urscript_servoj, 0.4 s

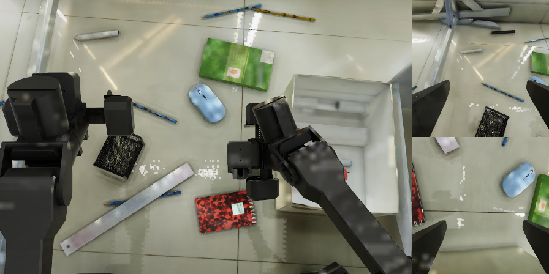R joints 25 83 60 -44 -5 -67, 296 -76 128, 33 25 -91, 94 1 34, 86. L joints 0 69 73 -45 0 0, 348 232 291, 76 1 -65, 1 -100 -1, 86. Camera 109 53 883, 27 -5 -96, -2 -100 5
servoj([0.4388, 1.4455, 1.0521, -0.7597, -0.0838, -1.1717]) # right
rq_move(0) # right
servoj([0.0055, 1.2030, 1.2806, -0.7850, -0.0051, 0.0023]) # left
rq_move(1) # left

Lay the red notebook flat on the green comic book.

servoj([0.5452, 1.3690, 0.8360, -0.8598, -0.2999, -1.1422]) # right
rq_move(0) # left
